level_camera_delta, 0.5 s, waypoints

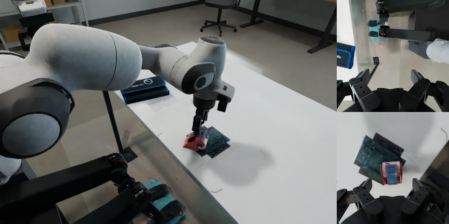R 118 559 581, 0 100 1, -40 1 -92, 85. L -424 352 738, 4 100 2, -84 4 -55, 85. Camera 668, 0 64 76, 100 0 0

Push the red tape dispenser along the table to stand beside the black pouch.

R506554502499495500500
